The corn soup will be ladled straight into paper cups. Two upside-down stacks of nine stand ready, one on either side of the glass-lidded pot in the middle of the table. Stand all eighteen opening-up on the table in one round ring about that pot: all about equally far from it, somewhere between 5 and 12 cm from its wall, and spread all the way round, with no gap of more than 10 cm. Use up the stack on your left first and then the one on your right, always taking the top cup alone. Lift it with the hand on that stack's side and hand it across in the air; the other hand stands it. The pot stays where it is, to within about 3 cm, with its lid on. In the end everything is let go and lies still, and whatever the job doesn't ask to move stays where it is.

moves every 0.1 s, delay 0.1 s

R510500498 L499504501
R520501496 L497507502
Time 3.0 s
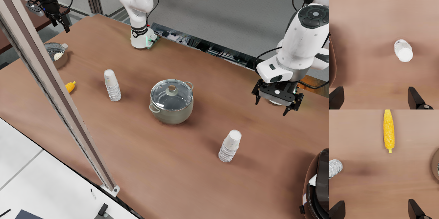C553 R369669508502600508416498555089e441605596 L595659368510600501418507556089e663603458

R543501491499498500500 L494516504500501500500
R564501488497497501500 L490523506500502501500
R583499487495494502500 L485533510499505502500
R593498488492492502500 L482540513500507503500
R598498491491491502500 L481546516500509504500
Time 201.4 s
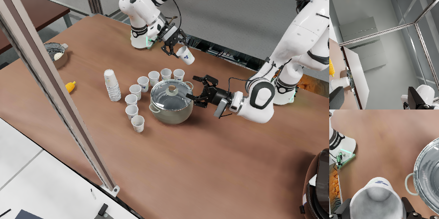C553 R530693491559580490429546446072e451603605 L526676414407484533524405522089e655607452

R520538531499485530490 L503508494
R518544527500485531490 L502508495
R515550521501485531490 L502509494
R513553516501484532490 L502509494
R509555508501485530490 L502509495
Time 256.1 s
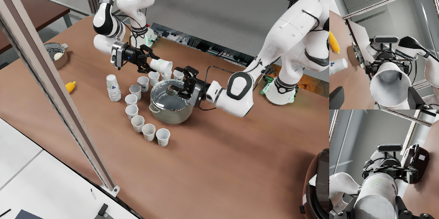C553 R495675446586497449484593467056e457610580 L509680433415499553519406529089e647610451

R500518494504501502490 L511500507
R500518494504501502490 L511500507
R500517494504501502490 L510499506
R500513495503501502490 L507499505
R500507496 L504499502
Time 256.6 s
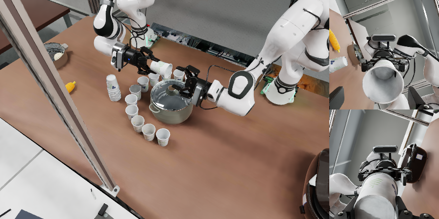C553 R495679445586499449482594469056e458611578 L511679435415500553518406529089e649609452

R500501498
R500498499 L499502499
R499497501 L497502498
R499498502 L497502499
R499499502 L497501499
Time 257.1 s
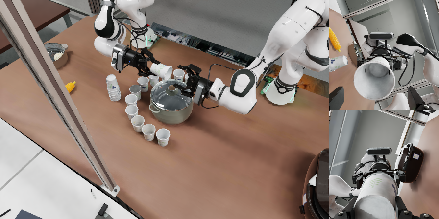C553 R496680444586501448481594471056e459611577 L512679435415500552518406529089e650608453

R500499502 L497501499
R500499502 L498501499
R500499502 L498501499
R500499502 L498501499
R500499502 L498501499
R500499502 L498501499
R500499502 L498501499
R500499502 L498501499
R500499502 L498501499
R500499502 L498501499
R500499502 L498500499
R500499502
R500499502
R500499502
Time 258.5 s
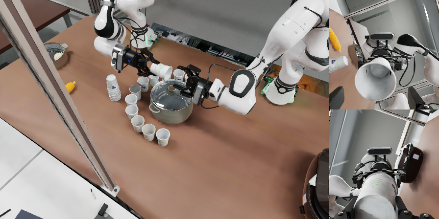C553 R495680444586501448481594471056e459611577 L512679434415500552518406529089e649608453

R500499502 L494501504
R500499502 L488502508
L483502511
L479502512
L478501512
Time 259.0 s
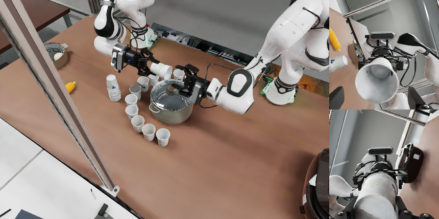C553 R495679445585500448482594471056e459611578 L508680437415501553518406529089e648609452

L479500510
L482500509
L484500507
L489500504
L493499501
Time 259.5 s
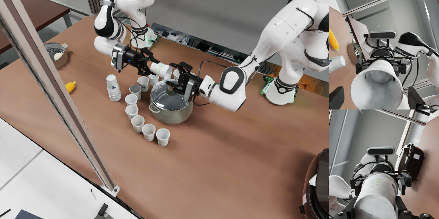C553 R495679445586500448482594471056e458611578 L503680441416501554518406529089e645610452

L496499500
L497499499
L497499500
L498499500
L498499500
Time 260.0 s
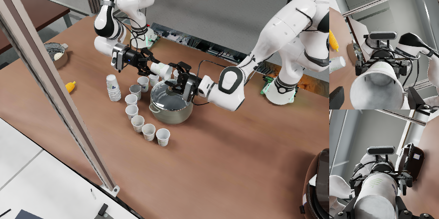C553 R496679445586500448482594471056e458611578 L502680440415500553518406529089e645611452

hold
hold
hold
hold
hold
L501500500500500500460
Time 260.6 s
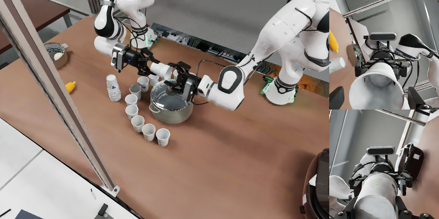C553 R495679445585500448482594471056e458611578 L501680441415500553517406529089e644611452

L501500500500500500460
L501500500500500500460
L501500500500500500460
L501500500500500500460
L501500500500500500460
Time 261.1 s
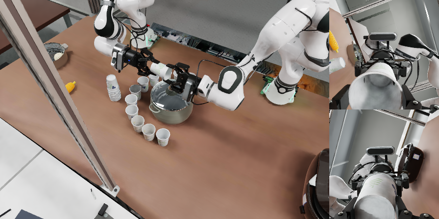C553 R495679445585500448482594471056e458611578 L501680441415500553517406529072e644611452

R500500500500500500534
R500500500500500500534
R492500506500500500534 L509500495
R483500511500500500525 L518500489
R462501523502500504511 L528512471499500499490
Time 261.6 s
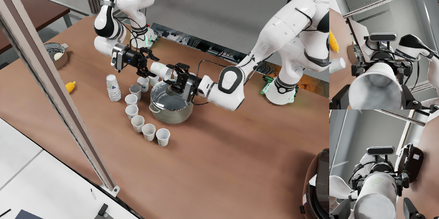C553 R494679444585501447481594471090e457610579 L502680439414501552517406529072e645611451

R445502536504499507500 L538522457498501498490
R437501542509499514500 L538531455491504491490
R437499543514500519500 L533535459485508484490
R444499540517501524500 L522533468481509478490
R450500536518501526500 L511528473478509474490
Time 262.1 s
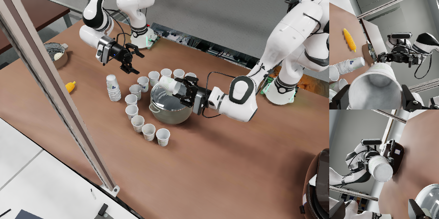C553 R472683456583525450461590481089e451607588 L513691423417517553506409540072e646611449

R453504533518501526500 L506526476477509473490
R453511530519501526500 L505526477476509473490
R452518527519502527500 L506528477476508473490
R450521525520502528500 L506530475476508473490
R450524521519502528500 L505533474476507473490
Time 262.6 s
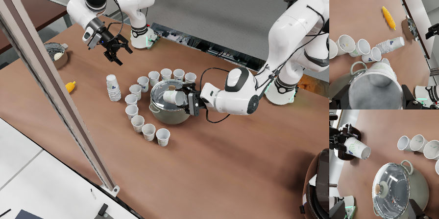C553 R453687468566564460430572500089e446603602 L516700414435559548484427566072e645611449

R450525519519502528500 L504535473476507472490
R452529517519502529500 L503537472476507472490
R453533516520502529500 L503538472476507472490
R456539514520503529500 L502539472476507473490
R457545511520503530500 L502539472475507473490
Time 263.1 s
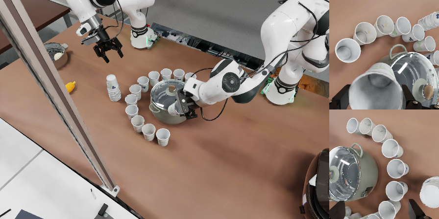C553 R436697478537590478409540512089e446603602 L518711407464588530471459586072e638615450

R461552506519503529500 L503538475477506474490
R465556503518503528500 L504536476478506474490
R472557499515503523500 L505535478481505477490
R478555497512503518500 L505535478483504480490
R483546496509502513500 L505532480488502486490
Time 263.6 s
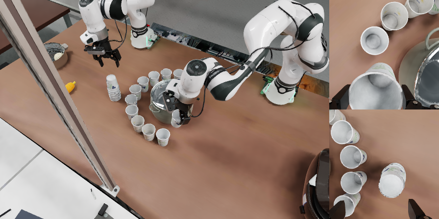C553 R427714481508600495402508517089e449605595 L518724403492599507472491596072e627622451

R487537496506502509500 L506528482491501490490
R490522497504502506500 L508518483494500493490
R492511497503502504500 L508509484495499494490
R494504498502502503500 L507502485496499496490
R494502498502502503500 L507500486496499496490
